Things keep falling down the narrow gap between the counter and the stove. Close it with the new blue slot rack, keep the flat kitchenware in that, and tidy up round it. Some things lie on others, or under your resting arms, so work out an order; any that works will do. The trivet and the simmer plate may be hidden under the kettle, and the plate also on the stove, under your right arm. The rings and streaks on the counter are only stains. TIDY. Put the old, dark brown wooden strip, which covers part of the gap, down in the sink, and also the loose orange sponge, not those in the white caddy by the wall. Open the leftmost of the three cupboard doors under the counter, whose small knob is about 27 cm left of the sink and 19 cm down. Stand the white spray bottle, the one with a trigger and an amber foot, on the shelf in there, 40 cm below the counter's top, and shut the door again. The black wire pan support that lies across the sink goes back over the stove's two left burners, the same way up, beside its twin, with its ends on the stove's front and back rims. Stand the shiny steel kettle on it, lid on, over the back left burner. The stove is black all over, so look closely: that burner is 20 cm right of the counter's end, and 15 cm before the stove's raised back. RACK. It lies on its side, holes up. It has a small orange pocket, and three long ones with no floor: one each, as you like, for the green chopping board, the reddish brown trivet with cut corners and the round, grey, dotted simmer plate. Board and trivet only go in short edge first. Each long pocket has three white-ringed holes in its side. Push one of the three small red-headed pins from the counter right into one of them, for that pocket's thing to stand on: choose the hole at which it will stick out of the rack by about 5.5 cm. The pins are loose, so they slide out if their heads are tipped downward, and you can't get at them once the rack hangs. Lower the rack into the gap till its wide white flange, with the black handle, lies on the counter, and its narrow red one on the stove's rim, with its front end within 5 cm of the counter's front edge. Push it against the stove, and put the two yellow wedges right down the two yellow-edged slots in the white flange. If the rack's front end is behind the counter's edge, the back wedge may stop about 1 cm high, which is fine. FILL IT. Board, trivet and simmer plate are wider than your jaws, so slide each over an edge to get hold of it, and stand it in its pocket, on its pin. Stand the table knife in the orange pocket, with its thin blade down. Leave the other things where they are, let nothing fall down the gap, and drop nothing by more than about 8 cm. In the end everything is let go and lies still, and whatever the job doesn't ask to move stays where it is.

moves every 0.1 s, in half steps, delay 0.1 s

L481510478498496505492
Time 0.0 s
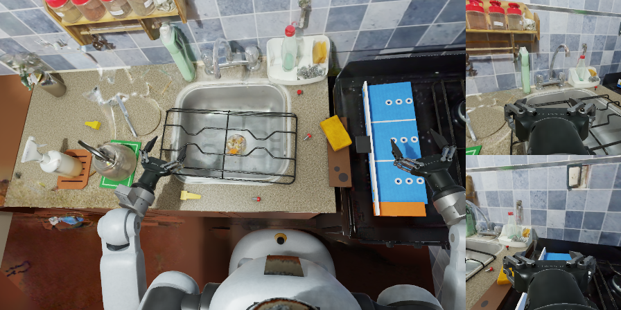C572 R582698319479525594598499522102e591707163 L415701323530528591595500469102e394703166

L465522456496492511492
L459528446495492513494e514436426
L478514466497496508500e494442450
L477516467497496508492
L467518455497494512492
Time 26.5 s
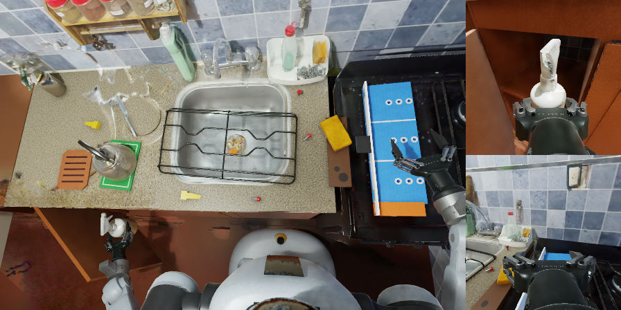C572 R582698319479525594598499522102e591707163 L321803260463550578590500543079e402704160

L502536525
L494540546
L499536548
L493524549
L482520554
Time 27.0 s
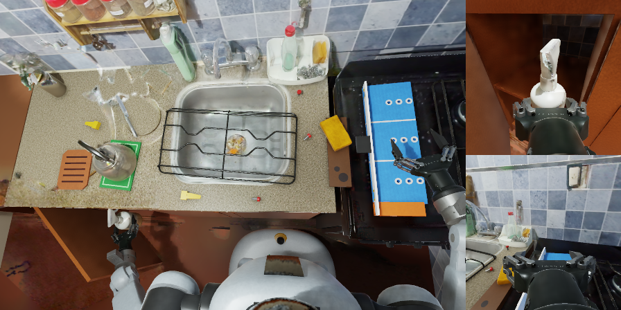C572 R582698319479525594598499522102e591707163 L319810269462550578590500544079e400710169

L480512568
L479508571
L481512565
L479510566
L487506545
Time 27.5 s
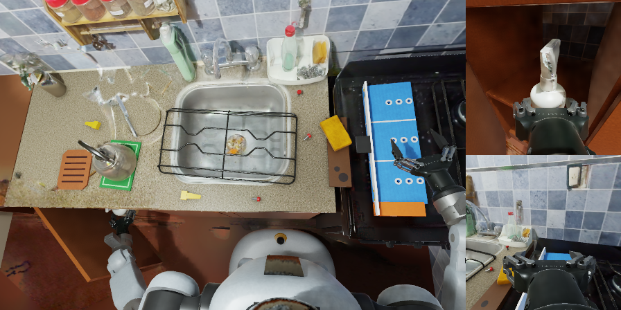C572 R582698319479525594598499522102e591707163 L312812286462550578590500544079e394715182

L487506545
L486512548
L485506555
L486500548
L495506524
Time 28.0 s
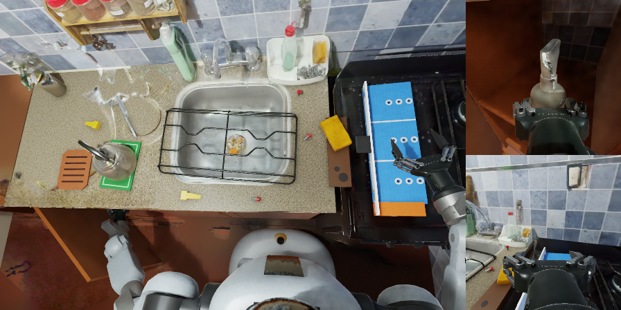C572 R582698319479525594598499522102e591707163 L307813298462550578590500544079e391717194

L500516515
L500520515
L499516518
L498510516
L499510512
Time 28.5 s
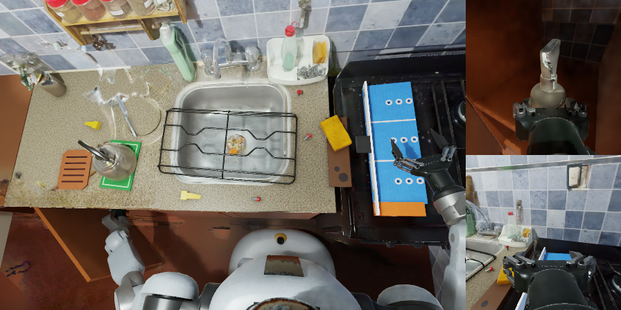C572 R582698319479525594598499522102e591707163 L306817301462550578590500544079e390718201

L501510508
L502512505
L504514505
L504510505
L503504503498502501519
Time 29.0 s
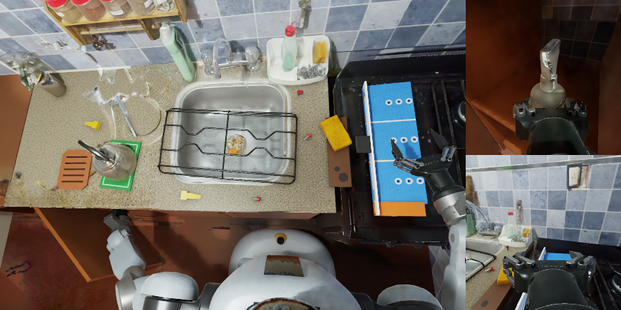C572 R582698319479525594598499522102e591707163 L305819302462550578590500544079e390718205

L504504500498502501519
L504504500498502501516
L511518491495502498506
L514520487494502496500
L510516489
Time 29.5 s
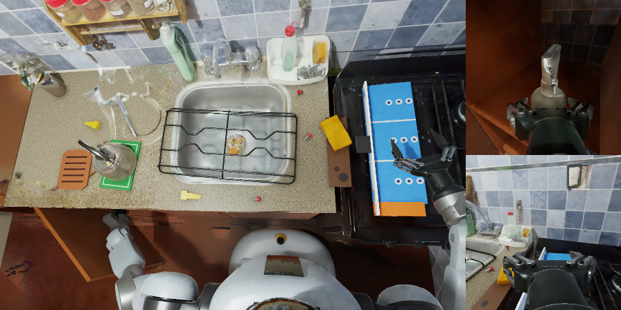C572 R582698319479525594598499522102e591707163 L305818303462549578590500544096e389718206

L507510495
L505506498
L504502500
hold
hold
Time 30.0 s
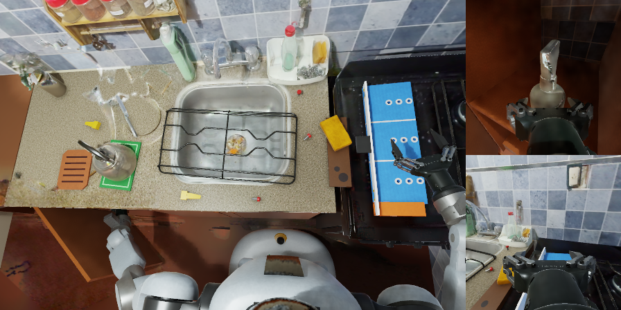C572 R582698319479525594598499522102e591707163 L306819302463550578590500543096e390718203

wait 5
L512494473
L525488448
L525488448
L525478458
L526474454
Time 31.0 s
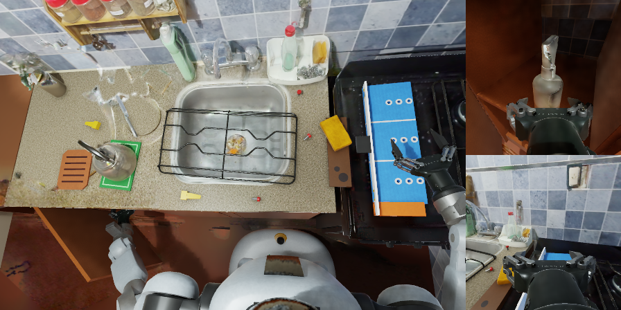C572 R582698319479525594598499522102e591707163 L311817291462550578590500543096e393717191

L526484449
L524478455499502503500
L524472450
L522478451500502504500
L517472453498506510485
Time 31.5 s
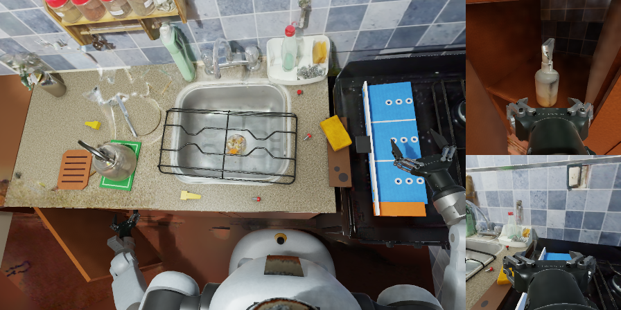C572 R582698319479525594598499522102e591707163 L317814276462551577590502543096e397712174

L514460452494510516485
L513458444492510517489
L517450434489514520482
L518438422487518525484
L519434415486518528474
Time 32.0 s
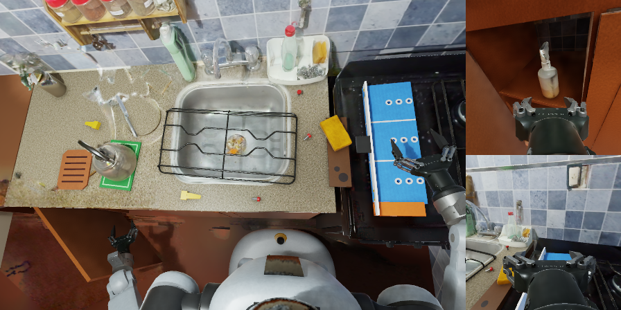C572 R582698319479525594598499522102e591707163 L321803258462552576592522531070e400699158

L524434420485518526482
L522432420485518526474
L520430421485518526481
L519434419485518526473
L515434419485518526481
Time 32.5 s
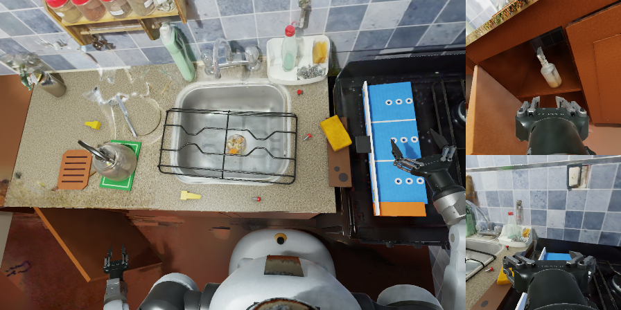C572 R582698319479525594598499522102e591707163 L326787235461554574587548511033e405678141

L510438417483518525477
L506438419481518526485
L499442422482518528488
L493448424481516526494e504424485
L481462432482514523492e491434495
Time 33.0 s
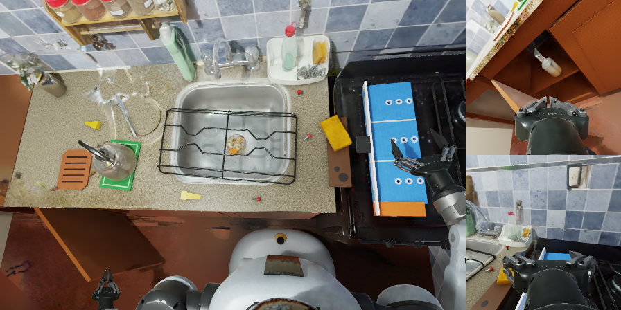C572 R582698319479525594598499522102e591707163 L326772213458557571572568488005e410660133

L477472442481516521500
L481484462487512515500
L467492469487510515500
L457500473483512516500
L456498474485508515500
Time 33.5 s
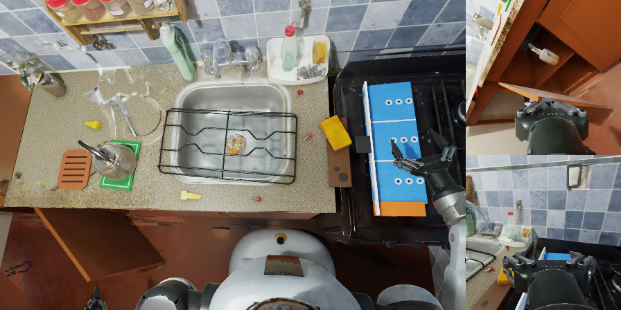C572 R582698319479525594598499522102e591707163 L319768203457561567558575469000e408652133

L461504482490506511500
L467508490491506508500
L471508498492504508500
L477506497494504507500
L482506499495504504500
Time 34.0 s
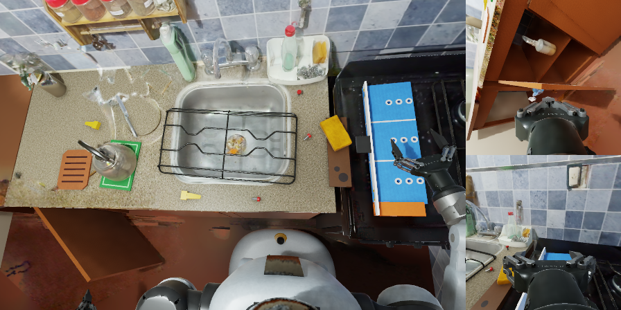C572 R582698319479525594598499522102e591707163 L312770199455562564550577460000e404653135

L484506498
L485504500497502503500
L485504500495502504500
L483504501495502504500e501514502
L490504502e504516500
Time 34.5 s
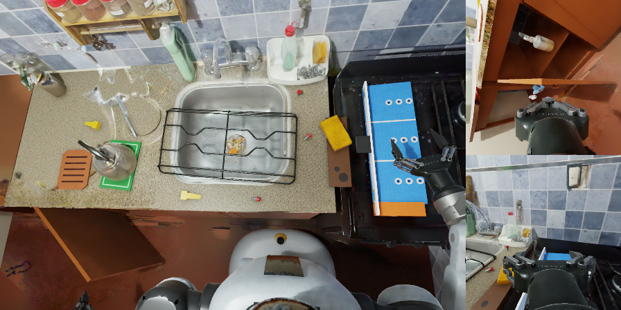C572 R582698319479525594598499522102e591707163 L308771199455564562546577455000e402654136

hold
hold
hold
hold
L493516523
L484530542
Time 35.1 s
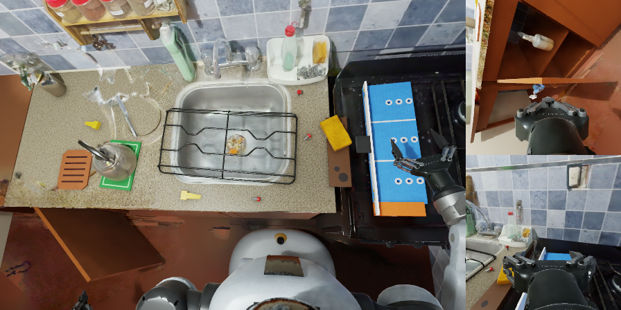C572 R582698319479525594598499522102e591707163 L307772199454564562546577455000e402656136

L501528563505502498500
L521520563507502495500
L539512559509502492500
L546500565513504490500
L550498565515506489500
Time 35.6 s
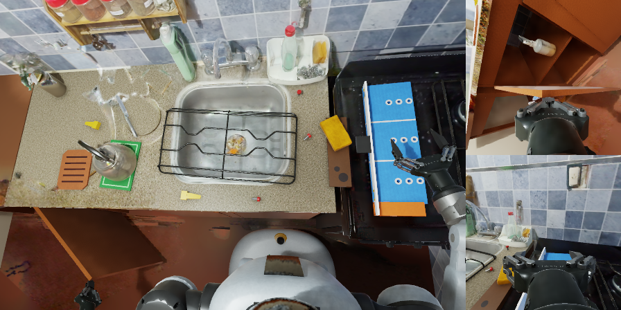C572 R582698319479525594598499522102e591707163 L311777212457562566549577459000e400662138

L551498572517506488500
L550498574519506487500
L548496570517506488500
L545496572518506490500
L545496577519506489500
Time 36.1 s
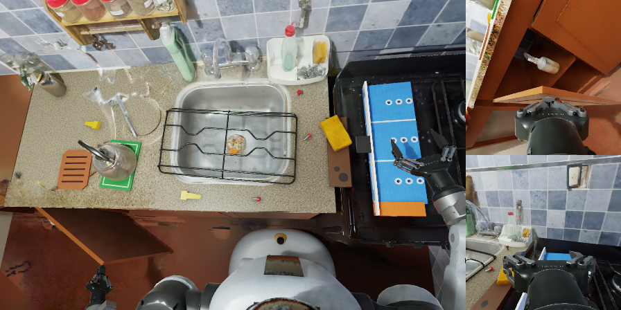C572 R582698319479525594598499522102e591707163 L321777226465557574555577467000e401666139

L543496573518506490500
L539496574518506492500
L539494579520506491500
L536494576518506492500
L530494574519506494500
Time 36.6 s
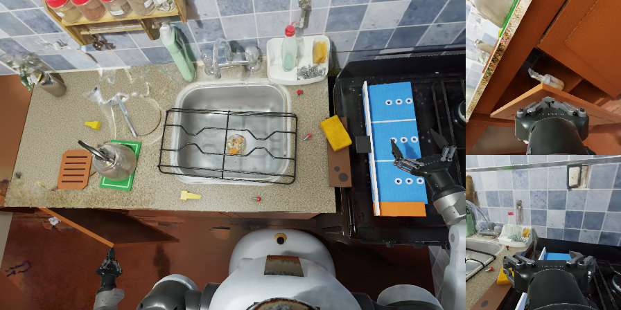C572 R582698319479525594598499522102e591707163 L329777242471548583560577477000e400673141

L528496579521506493500
L527494576519506494500e480532524
L521494574520506496500e477532528
L520496576520506496500
L519496573518504496500
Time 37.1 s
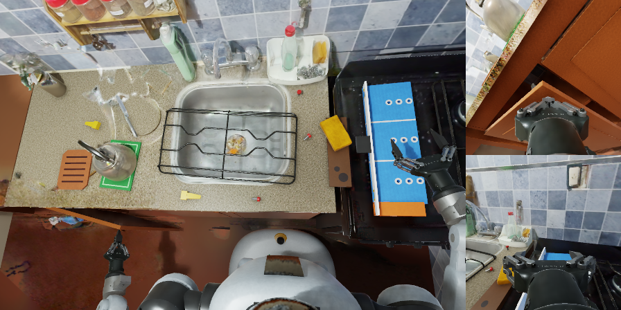C572 R582698319479525594598499522102e591707163 L334777259476534591563577488000e398682147

L515496570516504497500
L513496564516504497500
L511494561514504498500
L508496542511502500500e482516523
L506496534506500499500e483506516
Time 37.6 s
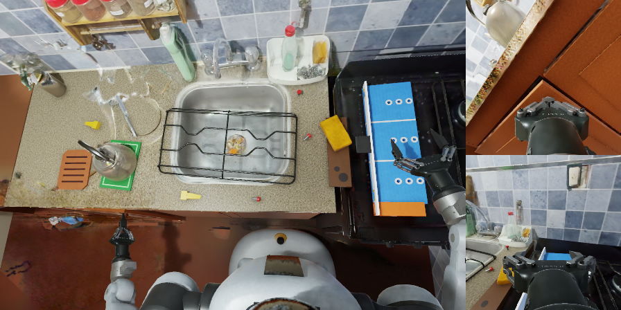C572 R582698319479525594598499522102e591707163 L336776273478523595564577496000e396691153

L506496533504498498500
L506494533
L509490531504500500500
L508490529
L508490529
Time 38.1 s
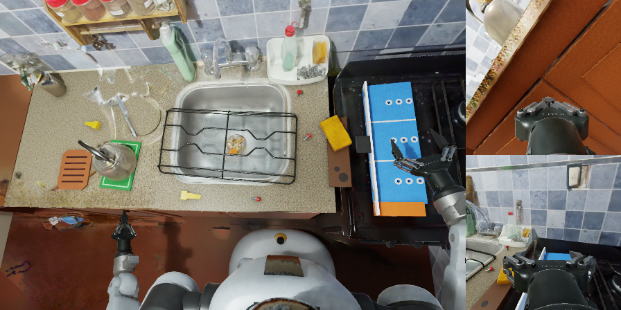C572 R582698319479525594598499522102e591707163 L336777276475523594564577498000e395693155

L508490527e484496509
L508490529e481494511
L508490529
L500500500500500500500
L500500500
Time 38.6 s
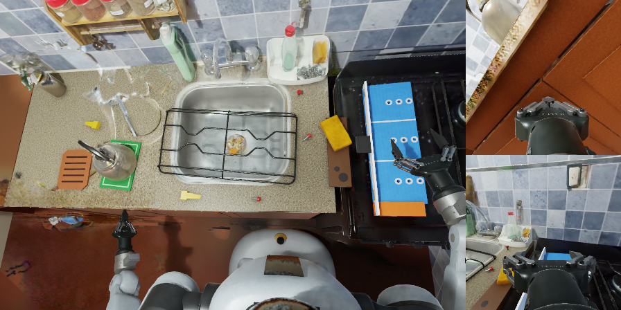C572 R582698319479525594598499522102e591707163 L336778277475523594564577498000e394693156

L501498493
L501498493
L499500494
hold
hold
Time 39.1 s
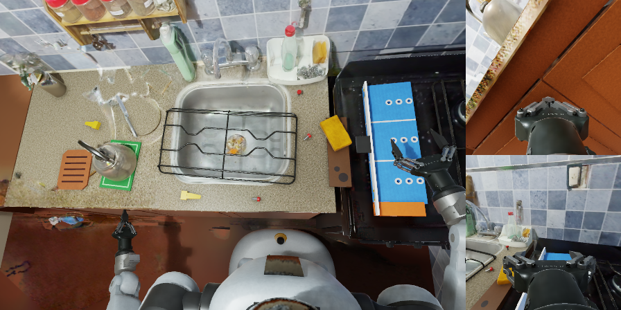C572 R582698319479525594598499522102e593705163 L336777277475523594564577498000e395692154

hold
R471508493496488495489 L501492471
R443516484492478491489 L504486444
R442518482492478491492e557444490 L504490439
R439518481492476492486e563434494 L508486448500500500514
R434526479489474490488 L510480448500502500505
R439520481490476491492 L508484448e497456477
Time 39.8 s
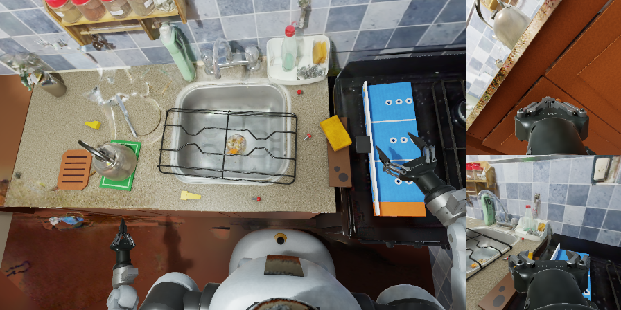C572 R568702315463534586591494541082e603695163 L338774263476523594564577498007e396684149

R439518481492476491486e555446515 L513468470496504495500e480436480
R434520479492476491488e562436521 L526454491492508491507
R436522478492476491492 L528448499492510492508
R438520477492476491486 L533444510494512492517
R438520477492476491488 L536440517491512489514
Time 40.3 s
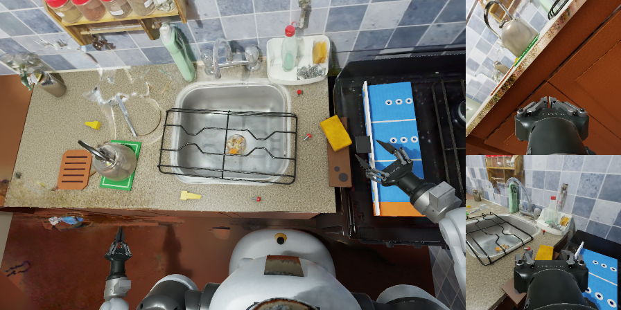C572 R552707310449544574580491559065e616683169 L342763257482530594568572490011e392667144

R435518476492476491492e552444545 L538436523491514489509
R437518475492476491486e556434552 L543436523493516488515
R435524472492474491487 L542438521493516488513
R436522474492474492491 L542438521491516489509e504444494
R434520474493474490486 L544438525493516488515e515458489
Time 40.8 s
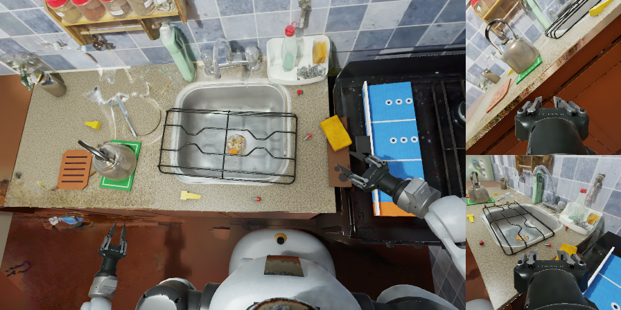C572 R536712303438553558564491576046e628669183 L352748262498539592574563474031e387647145

R436520474493476490488e546420589 L539436524493514488513
R434520470492476491492e541402602 L541442524493514488509
R435526467491474489493 L546448530493516488515e504474500
R435522467493474490494 L548452534490518487514e508494494
R440526467493474488500 L541446539493516488509
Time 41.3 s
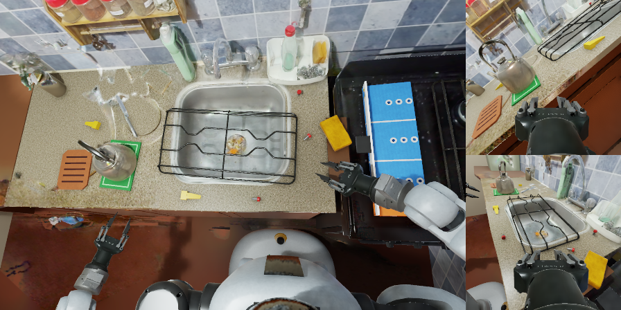C572 R520717297432561542547492588030e635647210 L362734268515546588576551460054e387638145

R438530464493474488500 L543450538493516488515
R439528466493474488500 L545458537493516488513e492502506
R439526466493476488500 L546460539491516489509e496524500
R463516481497486493500 L525468528497508493500
R461516480496484495500 L528470529497510493510
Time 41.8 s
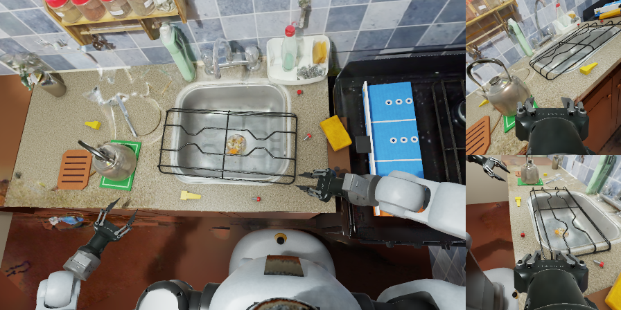C572 R504723288431569523526494596029e626624243 L372722277531549581575540447069e384638147

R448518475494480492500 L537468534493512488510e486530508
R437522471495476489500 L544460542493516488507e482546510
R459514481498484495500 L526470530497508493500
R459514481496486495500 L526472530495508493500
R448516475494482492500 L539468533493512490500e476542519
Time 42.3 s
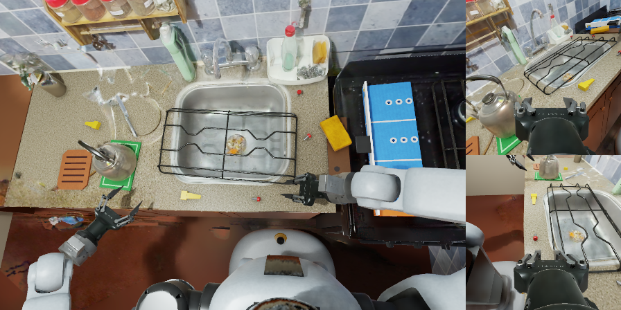C572 R493726283433573510513498599029e616619259 L379715284542551575573530439076e380643150

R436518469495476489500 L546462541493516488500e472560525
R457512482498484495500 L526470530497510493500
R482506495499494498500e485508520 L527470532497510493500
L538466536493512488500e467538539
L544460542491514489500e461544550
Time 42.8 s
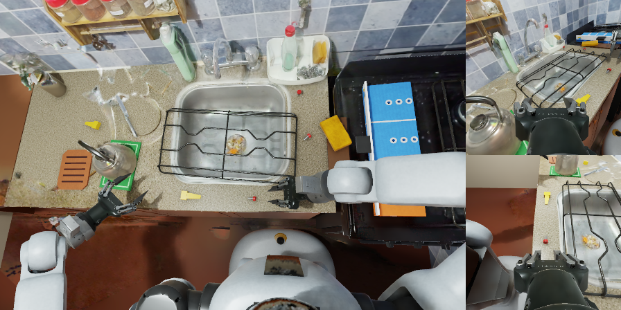C572 R485729278436577501501500600029e606618271 L390707293555551566568519429076e373649158

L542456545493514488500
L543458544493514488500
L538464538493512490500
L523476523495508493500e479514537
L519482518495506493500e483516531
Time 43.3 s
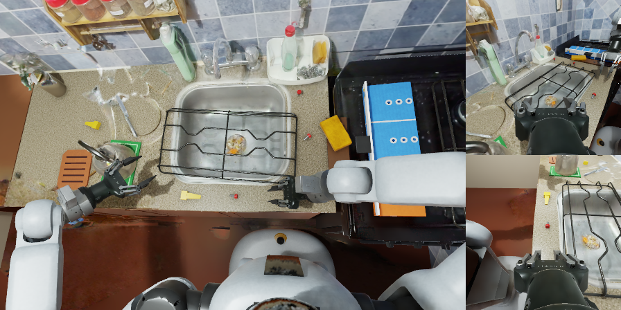C572 R485729279436577501502500600029e607619271 L399698302566549556561508421076e364654171

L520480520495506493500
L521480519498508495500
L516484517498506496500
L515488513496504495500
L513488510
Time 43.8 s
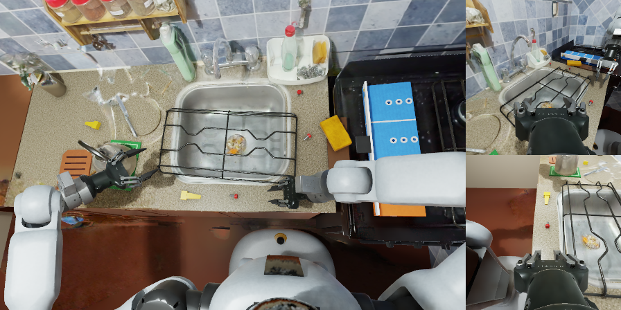C572 R485729279436577501502500600029e607619271 L404694306571548551557503418076e360655178

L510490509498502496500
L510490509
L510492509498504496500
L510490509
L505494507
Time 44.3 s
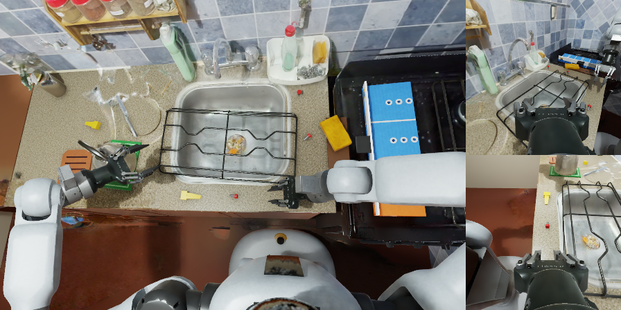C572 R485729279436577501502500600029e606619271 L406692308573547549555501417076e359654181

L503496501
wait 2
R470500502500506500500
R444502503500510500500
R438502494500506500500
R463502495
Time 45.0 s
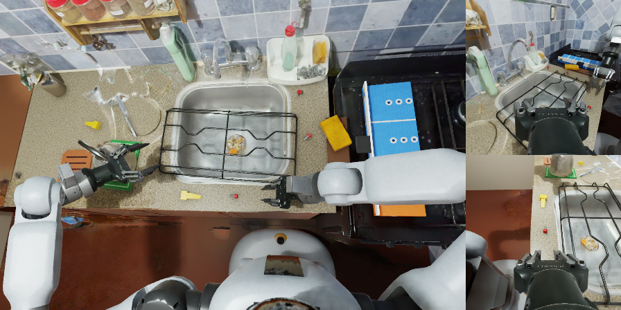C572 R477729280436577505508500600029e601620276 L406692308573547549555501417076e359654182

R471502498500502500500
R470502500
R468502497500502500500
R475502498500504500500
R481502497
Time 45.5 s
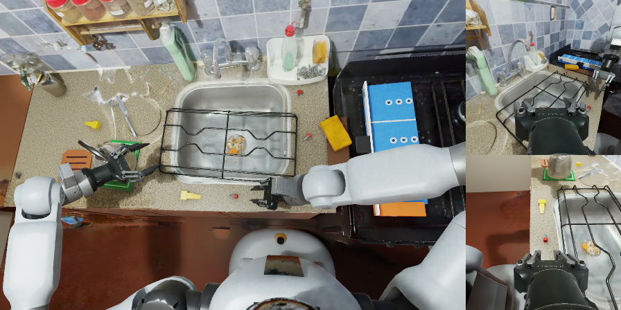C572 R470729280436577507511500599029e594622282 L406691308573547549555501417076e359654182

R484502498
R483502501500502500500
R484502498
R483502496500502500500
R488500499
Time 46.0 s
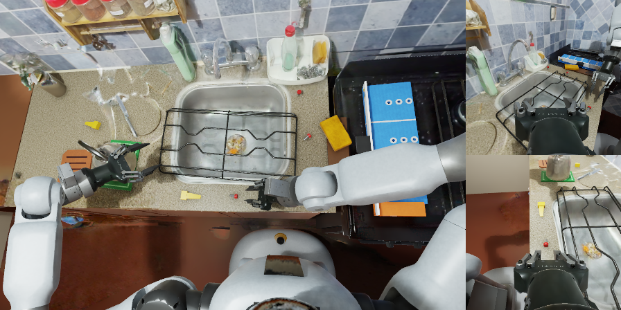C572 R466730280436576508513500599029e590624285 L406691308573547549555501417076e359654182

R495500498
hold
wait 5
R481522502500504500500
R464544503500506500500
R472532497
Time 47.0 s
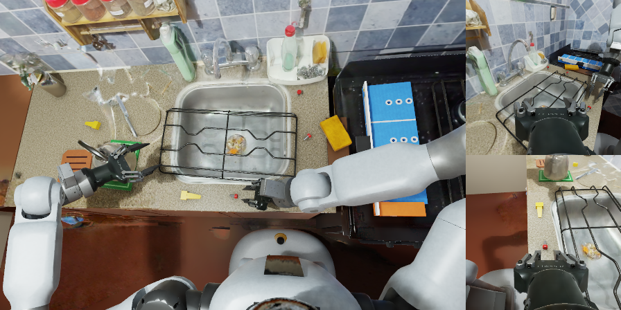C572 R462734280436577510515499599029e586626288 L406691308573547549555501417076e359654182

R482522499
R482520504500502500500
R481520502
R485516500e493532510
R492508501500500500471e502524504
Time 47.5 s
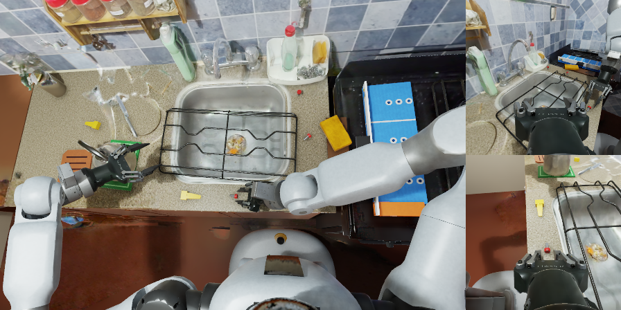C572 R458739280437577511516499599029e580632292 L406691308573547549555501417076e359654182

R496502502498502501471
R500498504501502502482
R501500502501500502486
R502500499500500500486
R502500499500500500486
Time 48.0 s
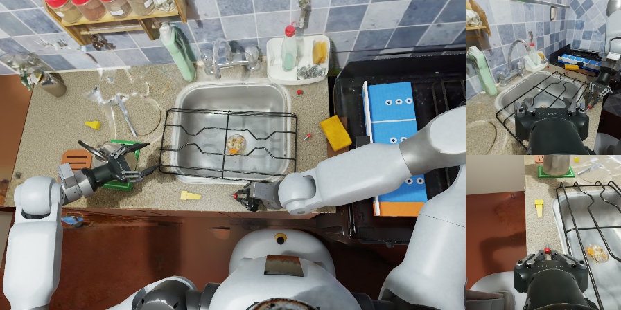C572 R457739281437577511516500599014e581634292 L406691308573547549555501417076e359654182

R500482500
R500464500
R498452501
R498454501
R499472498
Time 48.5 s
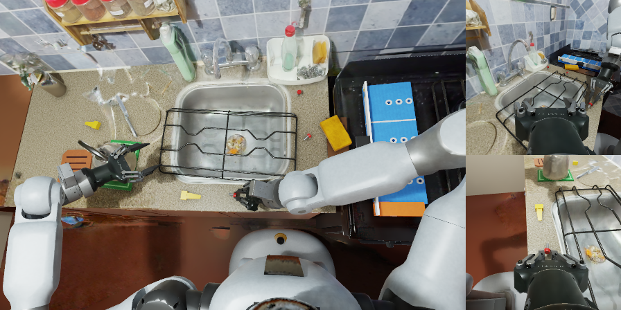C572 R457732281437577511517500599014e582631290 L406691308573547549555501417076e359654182

R499490498
hold
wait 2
R529492507502492495490
R557486516506484489490
R569484527509484485490
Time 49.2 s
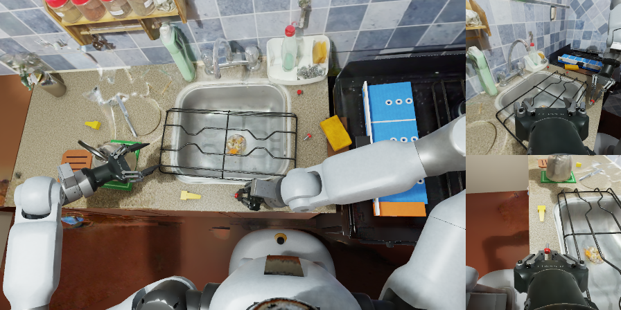C572 R463730281439579508510498599014e586624287 L406691308573547549555501417076e359654182

R569486522509482485490
R569484522510482487490e521428458
R570484524510484487490e516426456
R572486525509484485490
R571486523509484485490
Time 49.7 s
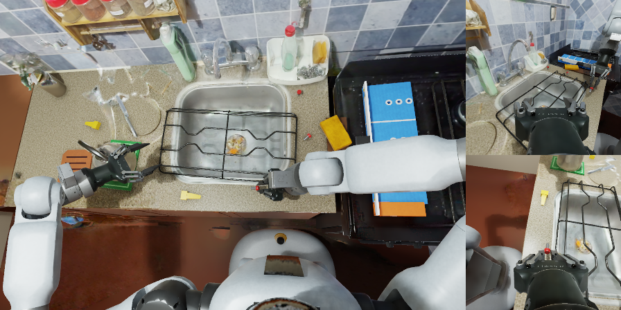C572 R480726285448586504491490599014e592609277 L406691308573547549555501417076e359654182

R569486529510484487490
R569486529510484487490e509452457
R570488530509484485490e506452458
R572488530509484485490
R570488530510486487490
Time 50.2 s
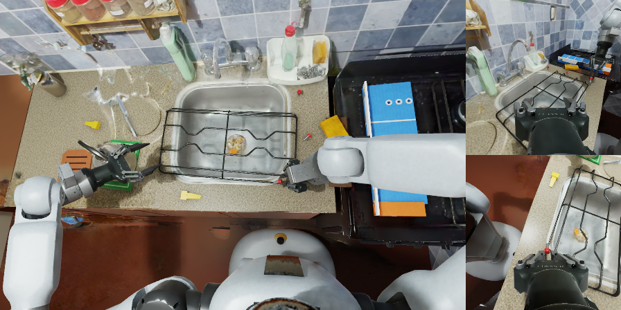C572 R499723291459591503473485595014e596599266 L406691308573547549555501417076e359654182

R571490528510486487490
R570490526510484487490
R569490529510484487490
R569490529510486487490
R571492528510486487490
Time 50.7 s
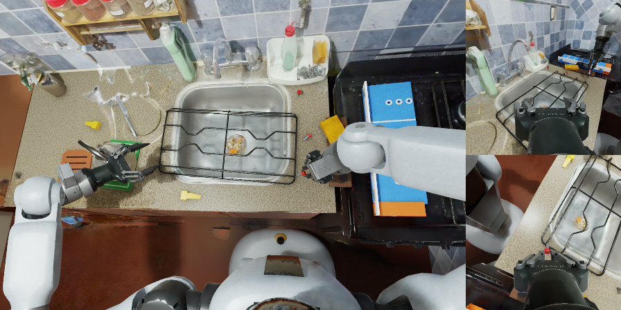C572 R518721297471596505455481587014e600593257 L406691308573547549555501417076e359654182

R571492528510484487490
R571494528510484487490
R571494528510486487490
R571494528509486485490
R571494528509484485490e520502476
